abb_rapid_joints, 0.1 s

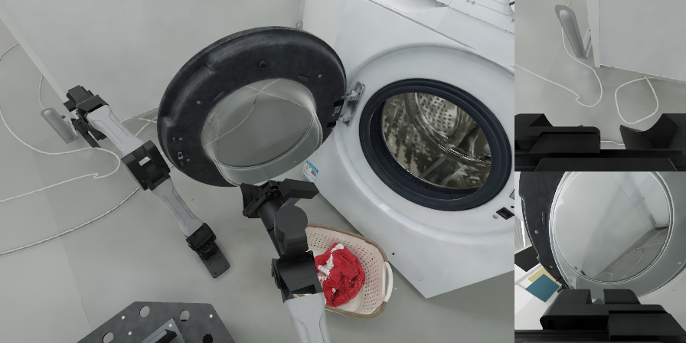R joints 65 79 82 -4 -12 39, 130 179 408, 22 98 -2, 76 -18 -63, 0. L joints 101 125 135 -63 0 0, -98 755 210, -11 59 -80, 98 19 0, 74. Camera -42 -112 963, 34 46 -82, 81 -59 0
T_ROB_R: MoveAbsJ [64.8,78.6,81.6,-4.0,-12.3,38.8], vmax, fine, tool0;
T_ROB_R: g_MoveTo 0.0;
T_ROB_L: MoveAbsJ [100.7,125.2,135.0,-63.0,0.0,-0.1], vmax, fine, tool0;
T_ROB_L: g_MoveTo 74.0;

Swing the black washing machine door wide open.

T_ROB_R: MoveAbsJ [67.5,86.0,86.2,1.2,-3.7,38.3], vmax, fine, tool0;
